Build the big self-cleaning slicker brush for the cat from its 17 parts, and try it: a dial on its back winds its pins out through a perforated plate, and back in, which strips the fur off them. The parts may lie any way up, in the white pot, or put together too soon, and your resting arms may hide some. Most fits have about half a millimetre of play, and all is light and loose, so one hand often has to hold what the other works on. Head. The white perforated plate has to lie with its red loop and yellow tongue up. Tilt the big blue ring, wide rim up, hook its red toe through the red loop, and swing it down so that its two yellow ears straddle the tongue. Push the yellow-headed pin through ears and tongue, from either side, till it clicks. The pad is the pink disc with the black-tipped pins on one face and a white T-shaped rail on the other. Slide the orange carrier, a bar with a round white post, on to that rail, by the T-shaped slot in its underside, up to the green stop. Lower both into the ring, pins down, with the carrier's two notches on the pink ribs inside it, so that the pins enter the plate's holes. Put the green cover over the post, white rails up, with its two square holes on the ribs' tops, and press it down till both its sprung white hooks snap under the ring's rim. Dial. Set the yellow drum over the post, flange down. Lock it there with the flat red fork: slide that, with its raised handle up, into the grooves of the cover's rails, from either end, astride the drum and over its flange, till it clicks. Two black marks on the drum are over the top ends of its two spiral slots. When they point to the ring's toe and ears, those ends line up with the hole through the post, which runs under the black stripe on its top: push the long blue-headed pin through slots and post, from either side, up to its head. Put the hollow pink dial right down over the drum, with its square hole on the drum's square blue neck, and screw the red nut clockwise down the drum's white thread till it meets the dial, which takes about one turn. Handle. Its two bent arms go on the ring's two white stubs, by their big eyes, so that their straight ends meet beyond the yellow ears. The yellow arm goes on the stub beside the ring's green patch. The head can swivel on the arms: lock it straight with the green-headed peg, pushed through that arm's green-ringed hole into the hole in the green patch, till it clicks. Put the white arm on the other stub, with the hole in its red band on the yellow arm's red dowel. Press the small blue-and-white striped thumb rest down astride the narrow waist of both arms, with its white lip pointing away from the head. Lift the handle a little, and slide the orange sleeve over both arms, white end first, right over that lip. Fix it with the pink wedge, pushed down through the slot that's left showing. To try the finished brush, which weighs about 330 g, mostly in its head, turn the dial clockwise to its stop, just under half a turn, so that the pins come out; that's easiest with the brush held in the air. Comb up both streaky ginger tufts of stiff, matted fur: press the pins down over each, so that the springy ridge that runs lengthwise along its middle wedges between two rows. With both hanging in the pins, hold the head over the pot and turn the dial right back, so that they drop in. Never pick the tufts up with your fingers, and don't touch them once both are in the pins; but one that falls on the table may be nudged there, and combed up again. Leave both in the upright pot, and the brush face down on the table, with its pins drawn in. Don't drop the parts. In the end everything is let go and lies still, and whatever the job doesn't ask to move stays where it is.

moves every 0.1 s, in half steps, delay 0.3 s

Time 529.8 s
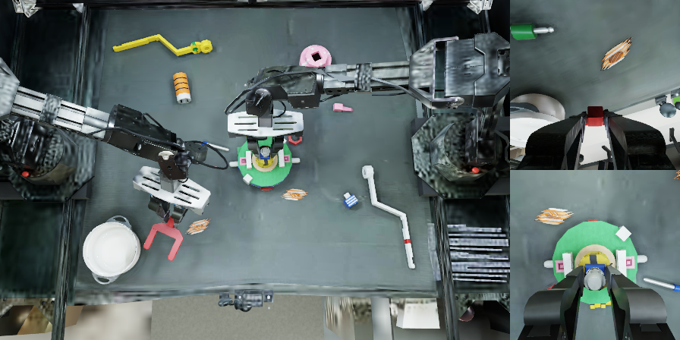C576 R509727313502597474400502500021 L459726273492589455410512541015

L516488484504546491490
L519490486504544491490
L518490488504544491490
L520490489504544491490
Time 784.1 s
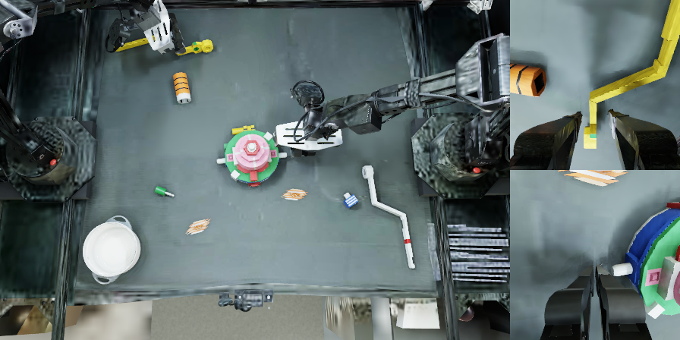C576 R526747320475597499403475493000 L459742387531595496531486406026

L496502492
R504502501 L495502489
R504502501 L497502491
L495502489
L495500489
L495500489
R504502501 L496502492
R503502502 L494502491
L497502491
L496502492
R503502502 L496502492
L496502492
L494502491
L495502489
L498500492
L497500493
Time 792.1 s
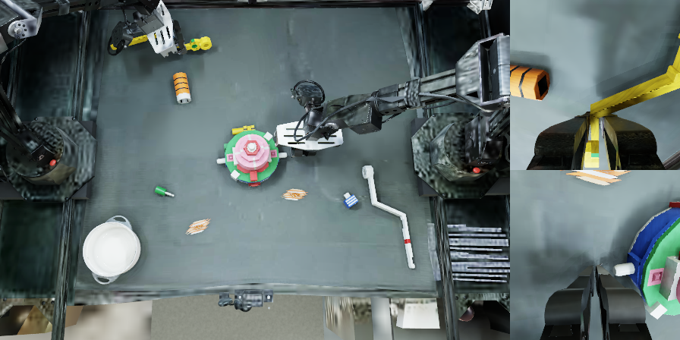C576 R527748320475597499403475493000 L460740385530595495529485405006

L532486454507546497495
L530488453507546497495
L526488452507544497495
L526488452507546497495
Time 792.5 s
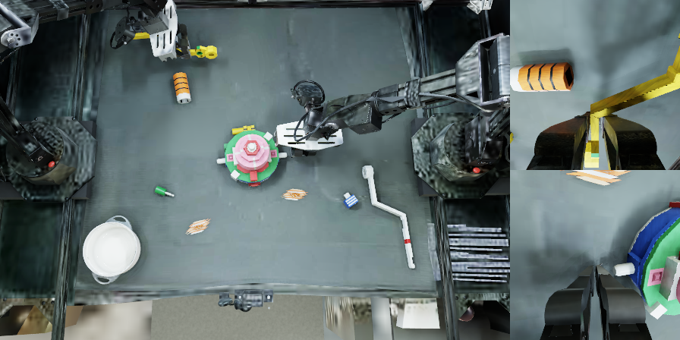C576 R527748320475597499403475493000 L465738377528596490503489401006

L524490451505546496495
L524488451505546496495
L522490450505546496495
L522488450505546496495
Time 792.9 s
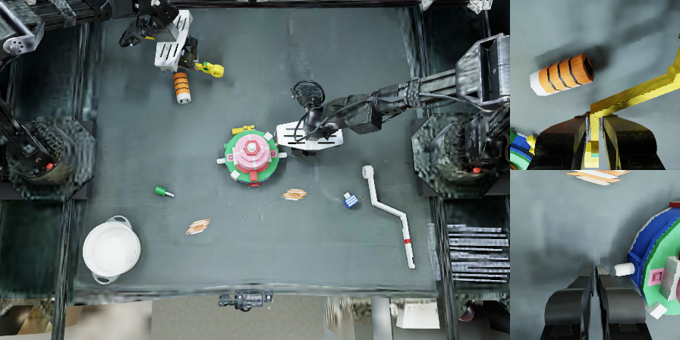C576 R527748320475597499403475493000 L469738368525596485476491403006

L520488450506546495495
L517490451505546496495
L514490451505546496495
L512490450505546496495
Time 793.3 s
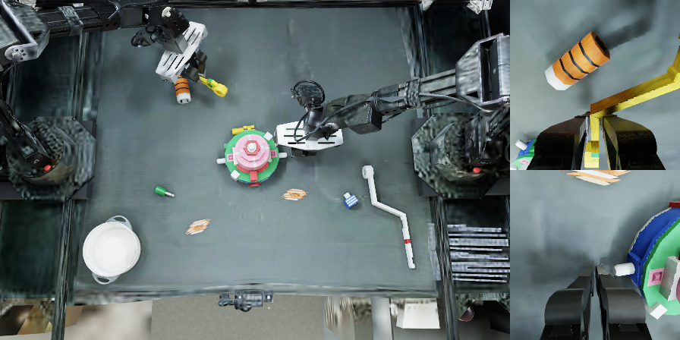C576 R527748320475597499403475493000 L472737358521596481451494413006

L512490450503544495495
L512488450505546493495
L511488452505546493495
L510488451505546493495
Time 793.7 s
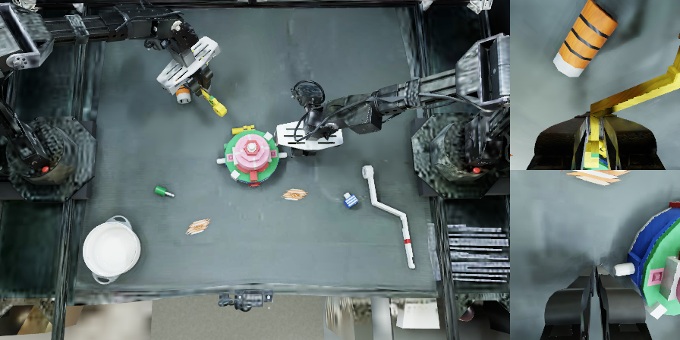C576 R527748320475597499403475493000 L474737349517596478429496429006

L507488451502546494495
L507488451502546494495
L506486453502546494495
L506488453502546494495
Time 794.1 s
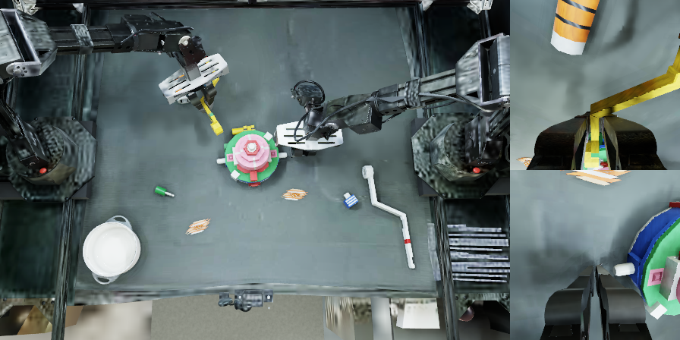C576 R527748320475597499403475493000 L475737340512596475413498451006

L505498455502546494495
L505508455502544494495
L502524472502528497495
L502534487501514498495
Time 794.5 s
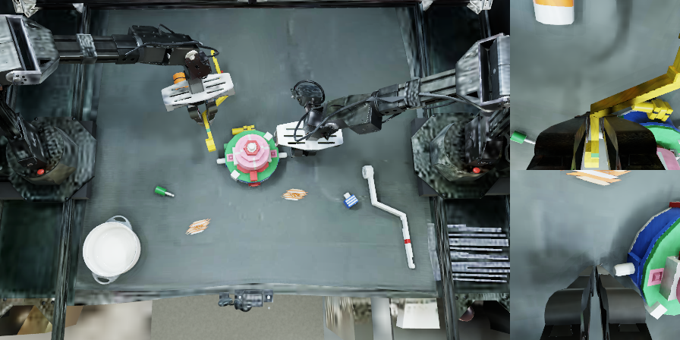C576 R527748320475597499403475493000 L475736331507596472403501476006

L498536499
L493532500
L492522497
L494520498
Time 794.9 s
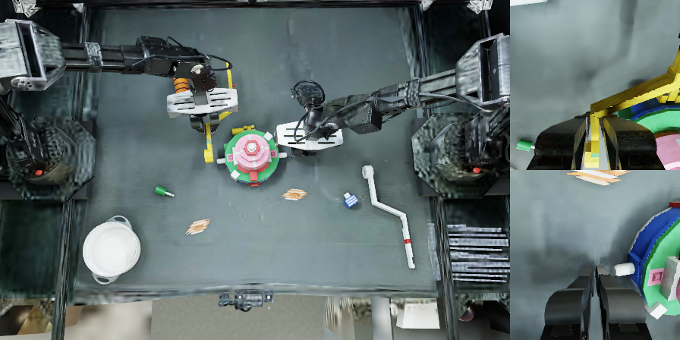C576 R527748320475597499403475493000 L477740328506596473401503488006

L491520499
L491522499
L489520498
L491518499
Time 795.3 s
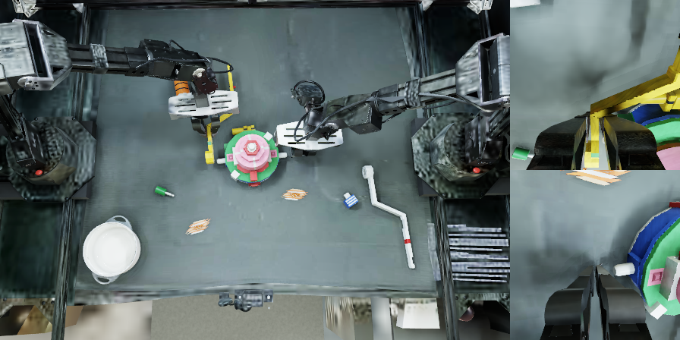C576 R527748320475597499403475493000 L477743328506596473401503488006

L491518499
L493516500
L491512499
L492508497
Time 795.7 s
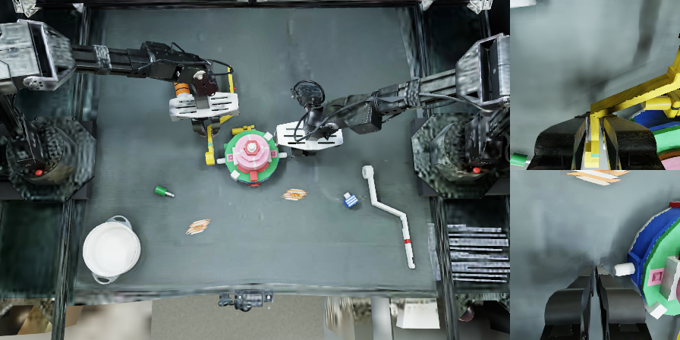C576 R527748320475597499403475493000 L477745328506596473401503488006

L491506499
L491506499
L492506497
L491506499
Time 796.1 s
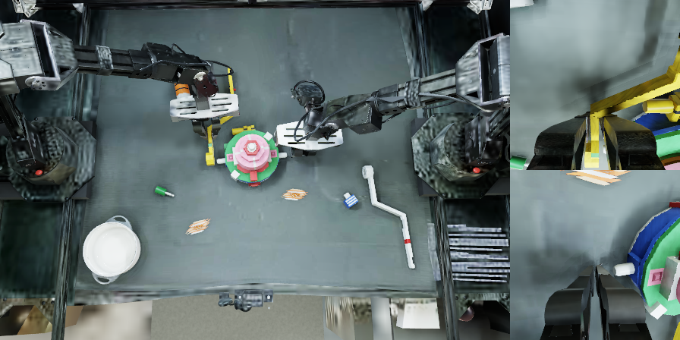C576 R527748320475597499403475493000 L476746328506596473401503488006

L491506499
L491506499
L494506498
L493504500
L491506499
L494504498
L492506497
L494504498
L494504498
L494504498
L493504500
L494504498
L493504500
L494504498
L494504498
L493504500
L493504500
L494506498
L494506498
R500502500 L498506499
R503506499502500497500 L498510496497502501495
R500506500 L499510494
R496502499 L499512494496502502495
R491500496 L501510496
R486498495501498503500 L501510496498504503495
R486498495 L507504497
R486498495 L507506497
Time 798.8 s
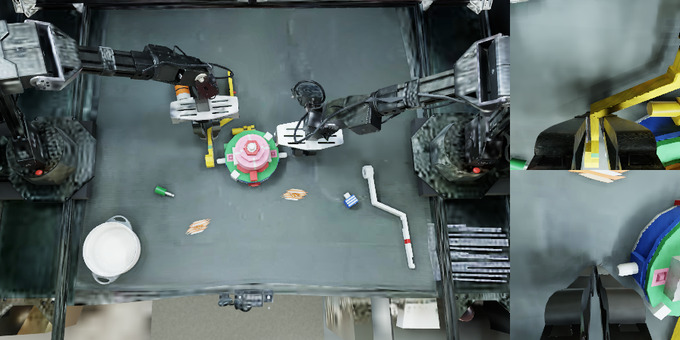C576 R527748321477597500403477493000 L476748327505596471401502489006

R487498494 L505506496
R490496493 L505506496
R492498494 L502506497
R493500493 L505504496
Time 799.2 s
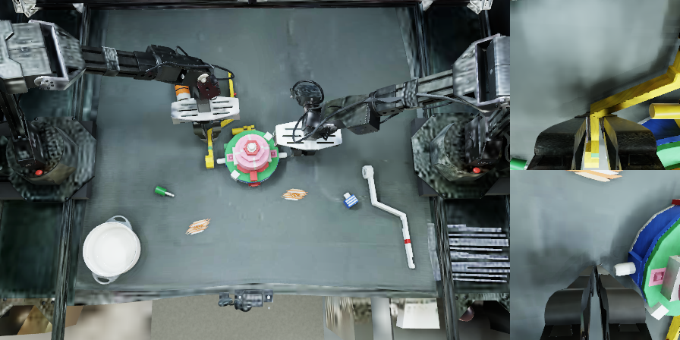C576 R526748321476597500403476493000 L476748327504595470401501489006

R493498493 L502506497
R492498494 L504504498
R493498495 L502506497
R492498494 L502506497
R492498494 L502506497
R493498493 L502506497
R493498495 L504504498
R492498494 L502506497
R493498495 L502506497
R492498494 L502506497
R492496494 L504504498
R493498495 L502506497
R492498494 L502506497
R492498494 L502506497
R492498494 L504504498
R493498493 L502506497
R492496494 L502506497
R492498494 L502506497
R492498494 L502506497
R493498495 L504504498
R493498495 L502506497
R492498494 L502506497
R493500495498500503500 L502506497
R493500495 L507504497
R492500497 L511504498
R497500498 L514504497
L516504499
